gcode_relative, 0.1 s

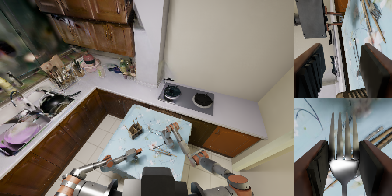R 466 -142 101, 1 -3 -100, -87 -49 0, 27. L 357 114 143, 47 -85 -21, -10 18 -98, 32. Camera -71 32 1318, 69 3 -72, 3 -100 0

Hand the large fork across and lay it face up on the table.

T1 G91 G1 X0.0 Y0.0 Z0.0 A0.0 B0.0 C0.0 S0.0
T2 G91 G1 X1.6 Y-20.4 Z-3.3 A0.2 B0.0 C0.0 S32.2
